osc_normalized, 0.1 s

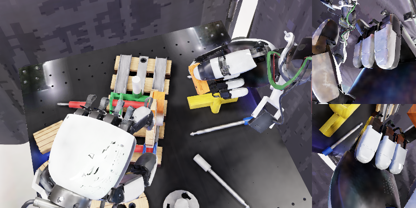R 512 -103 148, 30 92 27, -65 -1 76, 14, tips 33 89 69, 33 49 74, 25 75 6, 39 75 -6, 52 74 -22. L 376 24 214, 15 -85 -50, 78 -21 59, 32, tips 23 -96 69, 22 -39 72, 23 -72 9, 39 -70 -3, 56 -67 -12. Camera 171 74 698, 47 -14 -87, -29 -96 0

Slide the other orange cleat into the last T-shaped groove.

[-0.038, 0.020, 0.009, 0.055, 0.086, 0.002, 1.00, 0.000, 0.000, 0.000, 0.000, 0.000, 0.000, 0.000, 0.000, 0.000, 0.000, 0.000, 0.000, 0.000, 0.000, 0.000, 0.000, 0.000, 0.000, 0.000, 0.000, 0.000, 0.37, 0.000, 0.000, 0.000, 0.000, 0.000, 0.000, 0.000, 0.000, 0.000, 0.000, 0.000, 0.000, 0.000, 0.000, 0.000]
